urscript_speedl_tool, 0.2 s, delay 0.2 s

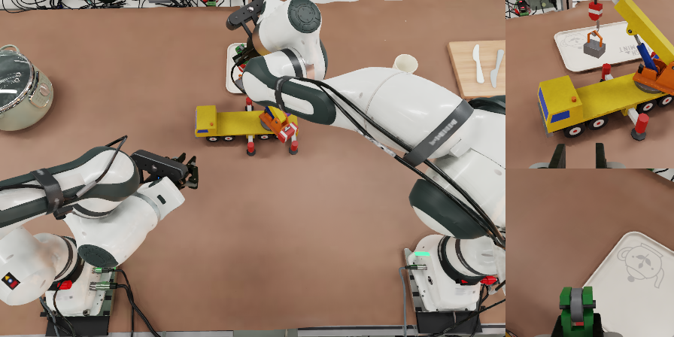R -33 781 635, -36 83 42, 79 3 62, 23. L -181 801 323, 29 58 76, 94 -2 -35, 27. Camera 1033, -1 94 35, 100 1 0

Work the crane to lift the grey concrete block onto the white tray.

speedl(in_tool([0.010, 0.077, -0.001, -0.30, 0.02, 0.42]), a=5) # right
rq_move(254) # right
speedl(in_tool([0.000, 0.000, 0.000, 0.00, 0.00, 0.00]), a=5) # left
rq_move(180) # left
